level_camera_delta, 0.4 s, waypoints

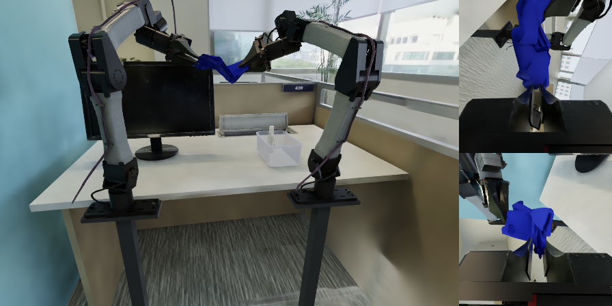R 45 23 881, -94 32 10, 33 85 41, 17. L -103 0 802, 93 37 -5, 36 -92 -15, 10. Camera 428, 0 35 93, 100 0 0

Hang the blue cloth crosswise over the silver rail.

R500500498499499500483 L500500502501499500540
